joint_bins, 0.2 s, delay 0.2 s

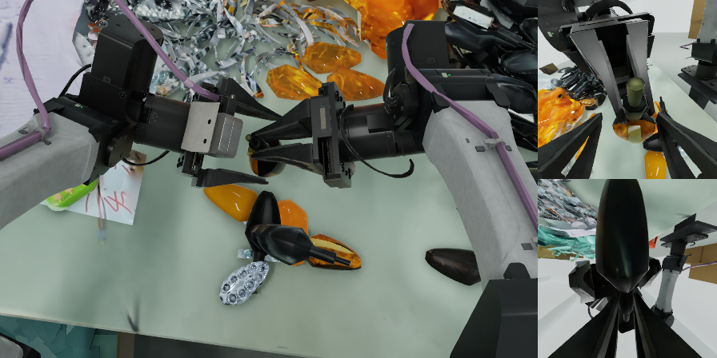R joints 10 96 72 -58 -67 90, 282 -18 217, -12 92 -38, -97 -18 -14, 16. L joints -16 94 47 7 70 54, 294 -18 182, 0 -98 -22, -96 6 -28, 70. Camera 4 -3 839, 36 -4 -93, 13 -99 9

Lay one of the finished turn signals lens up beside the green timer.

128 128 128 128 128 128 0 128 128 129 126 129 130 200
